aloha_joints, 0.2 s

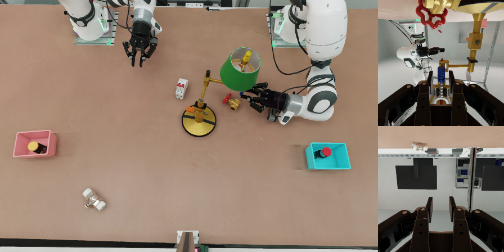R joints 45 7 34 -158 -98 93 -18, 328 -215 213, 99 -6 -12, 6 100 0, 29. L joints -36 48 35 -123 -96 62 -16, 417 230 139, -22 -97 4, 97 -22 1, 31. Camera 889 6 1027, -34 -1 -94, -1 100 0
[-0.628, 0.829, 0.616, -2.149, -1.676, 1.081, -0.280, 0.35, 0.781, 0.124, 0.585, -2.749, -1.703, 1.625, -0.317, 0.33]

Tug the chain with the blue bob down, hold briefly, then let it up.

[-0.629, 0.822, 0.616, -2.155, -1.680, 1.085, -0.284, 0.36, 0.781, 0.124, 0.585, -2.749, -1.703, 1.625, -0.317, 0.33]
